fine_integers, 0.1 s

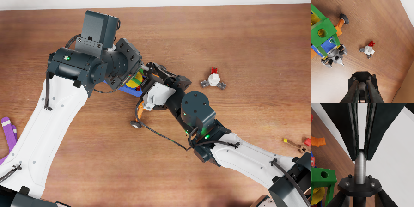R 369 20 233, 84 53 -9, 46 -62 63, 27. L 373 58 265, 41 -47 -78, 46 -63 62, 9. Camera 24 20 904, 36 0 -93, -3 -100 -1
36899,2010,23267,18302,13205,20554,2717,37279,5824,26512,23683,7979,3420,900

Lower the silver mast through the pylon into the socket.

36224,1676,23307,18325,13183,20560,2706,37758,6190,26879,23526,8066,3791,0
